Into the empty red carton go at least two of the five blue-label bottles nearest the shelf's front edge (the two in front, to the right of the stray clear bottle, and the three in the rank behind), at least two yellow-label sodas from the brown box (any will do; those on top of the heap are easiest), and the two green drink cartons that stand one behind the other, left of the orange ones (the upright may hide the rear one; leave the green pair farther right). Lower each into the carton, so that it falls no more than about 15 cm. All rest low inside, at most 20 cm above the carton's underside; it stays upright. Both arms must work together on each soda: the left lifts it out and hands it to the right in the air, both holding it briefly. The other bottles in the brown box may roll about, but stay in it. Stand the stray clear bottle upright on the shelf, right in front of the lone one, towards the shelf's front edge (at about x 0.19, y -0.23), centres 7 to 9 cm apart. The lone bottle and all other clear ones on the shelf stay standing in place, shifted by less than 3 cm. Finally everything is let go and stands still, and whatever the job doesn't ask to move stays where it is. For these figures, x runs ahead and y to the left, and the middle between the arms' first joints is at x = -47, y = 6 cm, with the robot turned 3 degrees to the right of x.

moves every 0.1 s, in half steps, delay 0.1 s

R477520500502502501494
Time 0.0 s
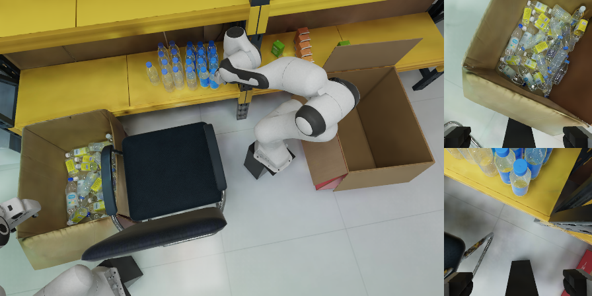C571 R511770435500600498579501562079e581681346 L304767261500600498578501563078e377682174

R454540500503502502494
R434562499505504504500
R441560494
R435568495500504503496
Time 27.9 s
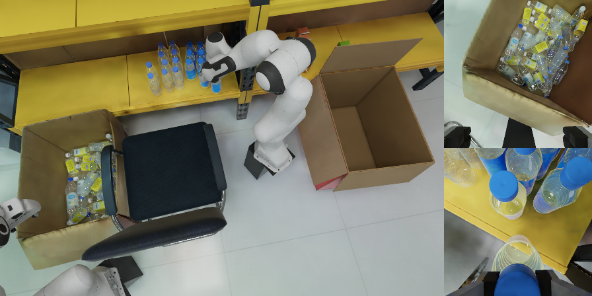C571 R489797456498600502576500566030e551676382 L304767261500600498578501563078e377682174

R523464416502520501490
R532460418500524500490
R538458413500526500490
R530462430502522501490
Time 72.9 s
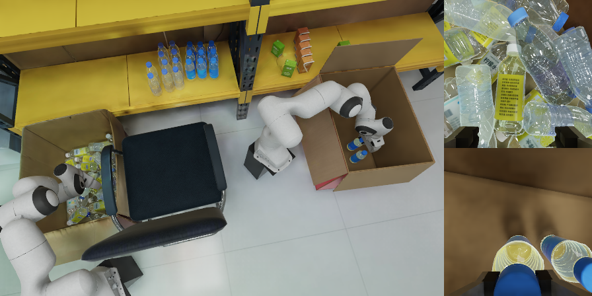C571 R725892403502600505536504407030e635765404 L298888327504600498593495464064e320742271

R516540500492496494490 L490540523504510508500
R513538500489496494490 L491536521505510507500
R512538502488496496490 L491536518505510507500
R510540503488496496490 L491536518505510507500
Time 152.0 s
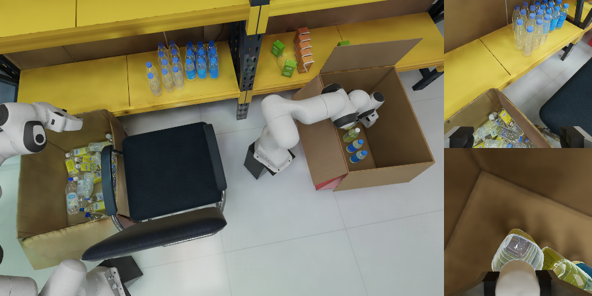C571 R723893443503600503555501417030e636772399 L337750372523586544589500454073e326688233

R491542495496496505490
R491536495496496505490
R490532497496496505490
R488528496496496505490
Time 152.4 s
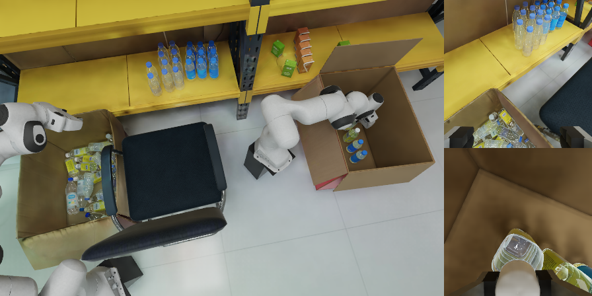C571 R723895443503600503555501417030e635775399 L337751372523586544589500454073e326688233

R488526496496496505490
R488526496496496505490
R491522495
R495516496
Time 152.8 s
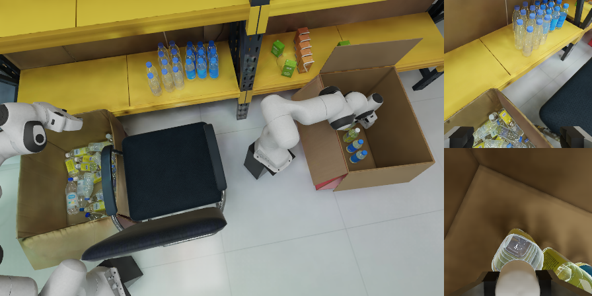C571 R722897443502600502556501417030e635777399 L337751372523586544589500454073e326688233

R500508497
R500504497
R498504496
R498504496
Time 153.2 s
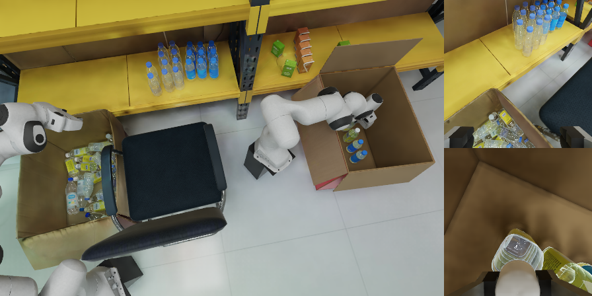C571 R722898443501600502557501418030e634779400 L337751372524586544589500454073e326688233

R499504494
R499504494
R498504496
R498504496
R498504496
R498504496
R498504496
R498504496498500499519
R498504496498500499519
R498504496500500500519
hold
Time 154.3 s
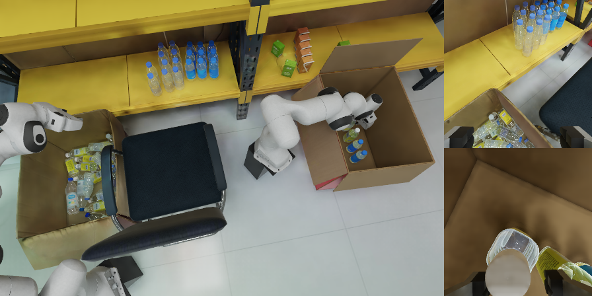C571 R722898441502600501557500418048e634779400 L337751372524586544589500454073e326688233

R497494510
R501490511
R501488511
R500490510
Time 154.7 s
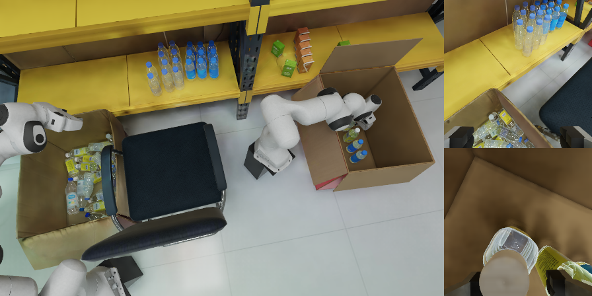C571 R722899441502600501557500418049e634780399 L337751372524586544589500454073e326688233

R502490507
R502492501
R501492498
R500496497
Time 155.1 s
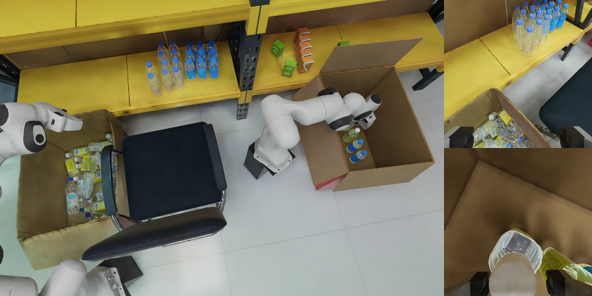C571 R722899443502600502557500418049e634779400 L337751372524586544589500454073e326688233

R498498496
R497500495
R497500495
R497500498
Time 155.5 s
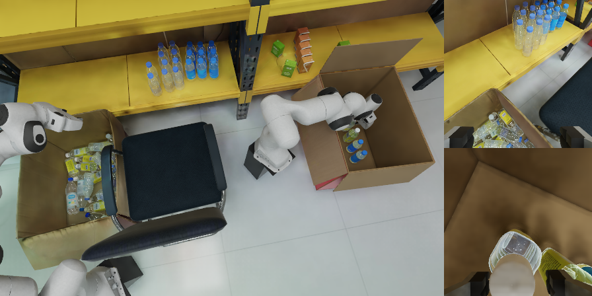C571 R722898443502600502557500418049e634779400 L337751372524586544589500454073e326688233

hold
hold
hold
R498470499
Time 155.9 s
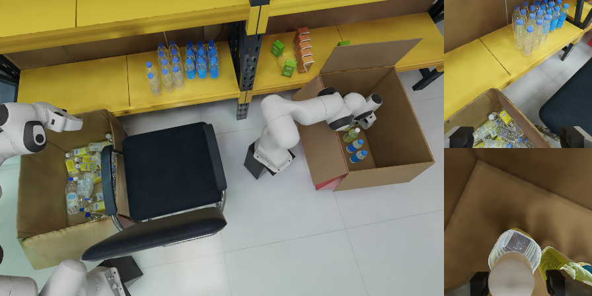C571 R722898442501600502556501417049e634778399 L337751372524586544589500454073e326688233

R496440499
R487394497500490500500
R477360497501484498500
R460340496501474498506
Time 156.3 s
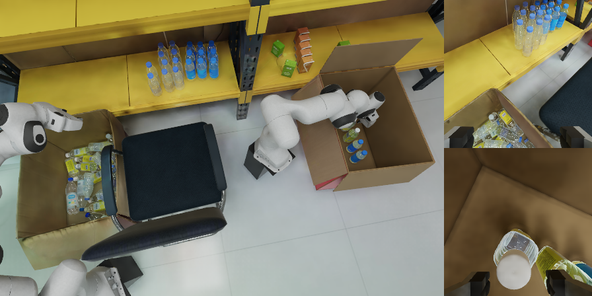C571 R723890443501600502558501419049e636770399 L337751372524586544589500454073e326688233

R442334492500466500506
R426340487500456500507
R419348487501450498500
R416364484502446497506
